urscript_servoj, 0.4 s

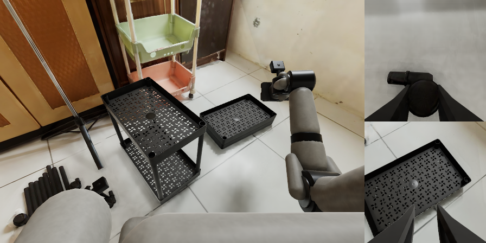R joints -13 5 10 -104 -2 70 -12, 658 -280 289, 71 -3 -71, -4 -100 0, 26. L joints 38 37 28 -103 -10 -4 -67, 328 349 31, 34 -51 -79, -82 -57 1, 31. Torso joints 16. Base. Camera 65 60 741, 70 0 -71, 0 -100 0
servoj([-0.2194, 0.0880, 0.1770, -1.8119, -0.0353, 1.2216, -0.2038]) # right
rq_move(182) # right
servoj([0.6591, 0.6531, 0.4891, -1.7903, -0.1732, -0.0716, -1.1777]) # left
rq_move(168) # left
set_torso([0.016])
set_base([0.000, 0.000, 0.0000])

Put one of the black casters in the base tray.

rq_move(177) # right
servoj([0.6779, 0.6553, 0.5189, -1.8455, -0.1644, -0.0480, -1.1896]) # left
rq_move(255) # left
set_base([0.000, 0.000, 0.0006])
